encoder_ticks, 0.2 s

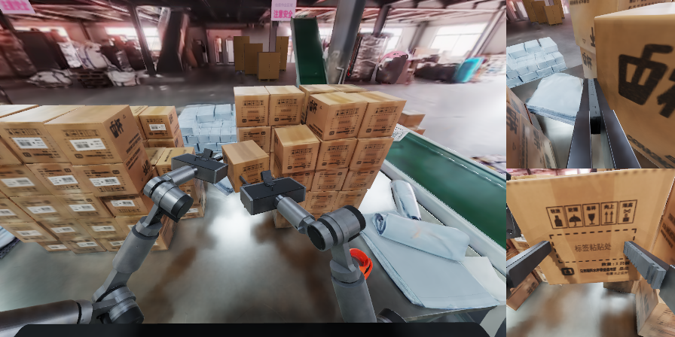R joints 127 -108 -113 -103 -5 68 9, 598 -1 392, 88 40 -24, 39 -92 -9, 76. L joints -116 -101 130 -110 18 69 -18, 716 126 391, 90 -32 -30, -35 -93 -6, 0. Torso joints 651. Base. Head 0 36. Camera 141 -1 754, 81 0 -58, 0 -100 0
3497,819,764,874,1996,2824,2149,76,725,894,3526,801,2254,2837,1846,0,651,0,0,2048,2048,2457

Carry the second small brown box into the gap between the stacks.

3488,830,761,881,2009,2810,2149,76,745,896,3529,803,2271,2821,1842,0,651,0,0,2048,2048,2457
